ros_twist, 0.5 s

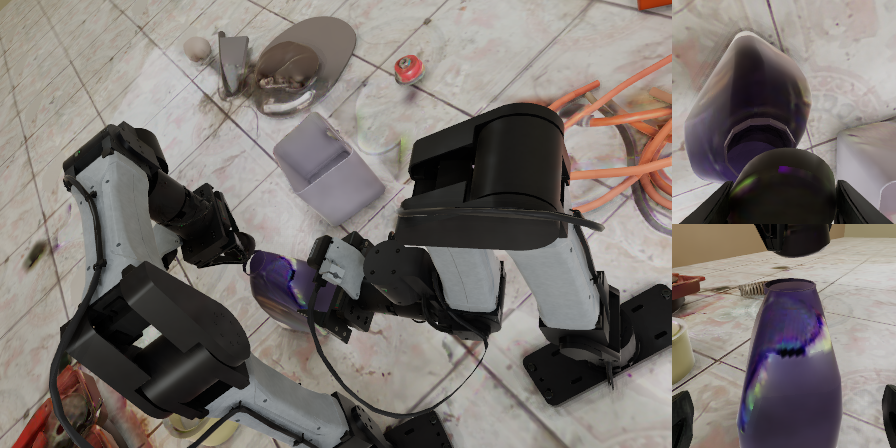R 225 118 138, 67 74 -5, 74 -67 1, 94. L 310 195 212, 13 0 -99, 99 -2 13, 48. Camera -225 -83 708, 67 18 -72, -29 -83 -48

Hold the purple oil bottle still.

right_twist: {linear: {x: -0.001, y: 0.000, z: 0.000}, angular: {x: -0.01, y: 0.01, z: 0.01}}
right_gripper: {position: 0.095}
left_twist: {linear: {x: 0.000, y: 0.000, z: 0.000}, angular: {x: 0.00, y: -0.01, z: 0.00}}
left_gripper: {position: 0.020}
